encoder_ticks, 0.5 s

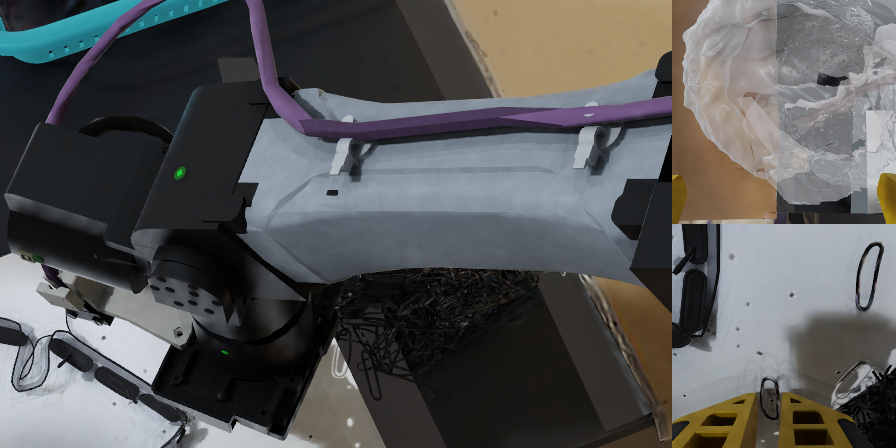R joints 48 104 67 -54 0 4, 207 -73 30, -1 -2 -100, 70 -72 0, 8. L joints 12 76 98 -83 6 10, 275 347 309, 50 0 -87, 1 -100 0, 93. Camera -61 -3 889, 36 -15 -92, -38 -92 0
2596,3236,2815,1433,2048,2096,8,2184,2913,3163,1108,2119,2163,93

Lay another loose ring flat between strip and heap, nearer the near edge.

2604,3256,2814,1457,2044,2084,3,2184,2913,3163,1108,2119,2163,93
